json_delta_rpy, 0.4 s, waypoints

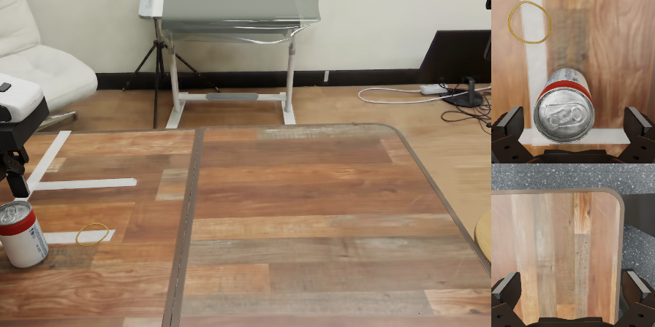R 333 -244 313, 1 2 -100, -100 1 -1, 85. L 403 349 93, 0 1 -100, -100 1 0, 85. Camera -35 18 465, 83 0 -56, -1 -100 -2

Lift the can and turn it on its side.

{"left": {"position": {"x": 7.6, "y": -0.7, "z": -31.4}, "rotation": {"roll": -0.6, "pitch": 0.3, "yaw": 0.5}}}
